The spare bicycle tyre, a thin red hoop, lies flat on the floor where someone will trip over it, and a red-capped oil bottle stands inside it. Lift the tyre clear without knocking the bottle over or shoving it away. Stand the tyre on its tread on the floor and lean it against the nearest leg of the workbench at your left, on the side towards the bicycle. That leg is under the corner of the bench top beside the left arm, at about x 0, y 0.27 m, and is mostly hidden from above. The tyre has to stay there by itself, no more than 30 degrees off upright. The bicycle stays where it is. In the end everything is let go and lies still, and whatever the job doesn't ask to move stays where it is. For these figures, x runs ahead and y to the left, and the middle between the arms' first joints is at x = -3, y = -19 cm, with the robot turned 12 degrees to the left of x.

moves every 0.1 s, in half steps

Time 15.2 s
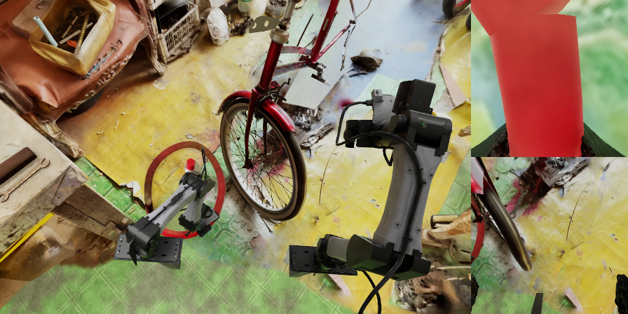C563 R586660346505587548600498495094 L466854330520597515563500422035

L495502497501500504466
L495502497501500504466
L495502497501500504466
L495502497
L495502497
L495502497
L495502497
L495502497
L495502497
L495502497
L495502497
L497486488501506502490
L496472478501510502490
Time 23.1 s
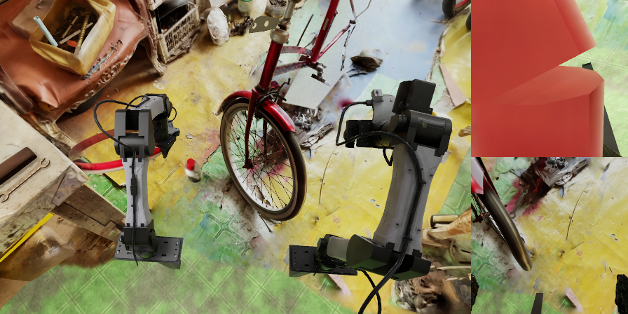C563 R586660346505587548600498495094 L427754379483592465591500458033

L490522376440496555490
L488526367439494559490
L492528357440494563490
L493530349441494565490
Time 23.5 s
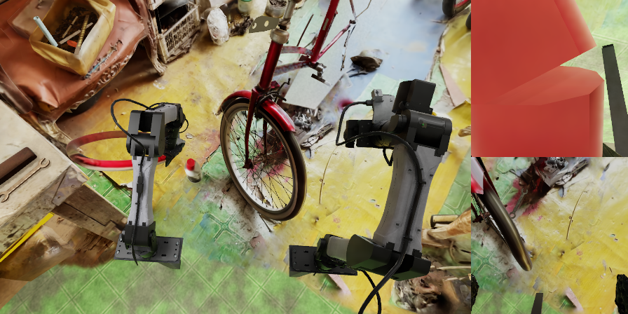C563 R586660346505587548600498495094 L428763372465583457586511450033

L501530345443496567490
L506530348449498567490
L501514363456496561490
L503510371464496559490
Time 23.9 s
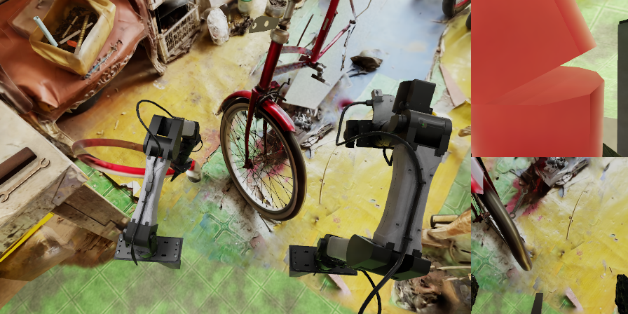C563 R586660346505587548600498495094 L432773361448571452579518441033

L507510376470496558490
L510516371473498561490
L500500380471494555490
L501498376472492553490
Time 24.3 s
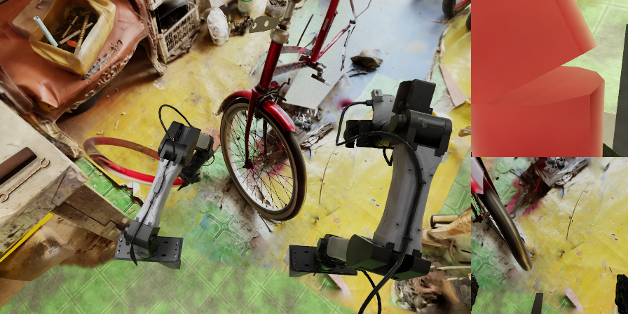C563 R586660346505587548600498495094 L438782355438565456571524434033

L501496376476492552490
L505502368477494556490
L494490375477490554490
L496490373477492554490
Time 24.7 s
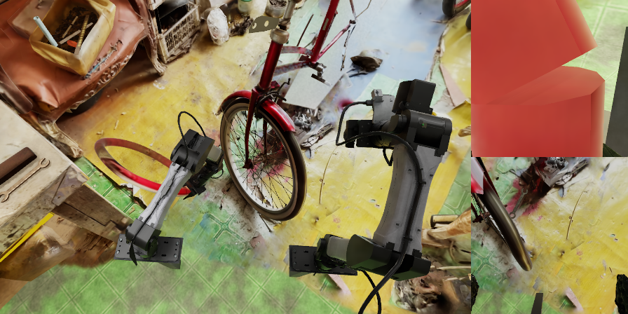C563 R586660346505587548600498495094 L444791347431561461565528429032

L497490379483490552490
L500496374485490554490
L492486382482486550490
L493488380484486548490
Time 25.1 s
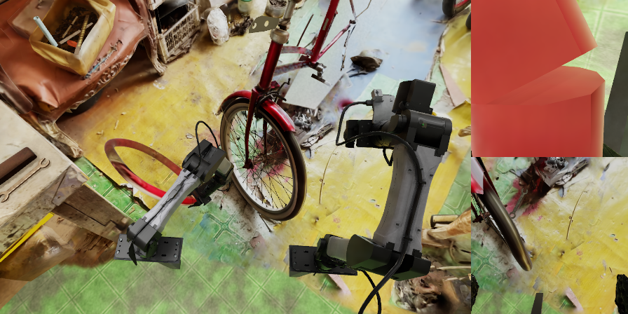C563 R586660346505587548600498495094 L449798341425558467558532425032

L495490379485484545490
L496496375485484547490
L492500368484484548490
L482496368483480546490
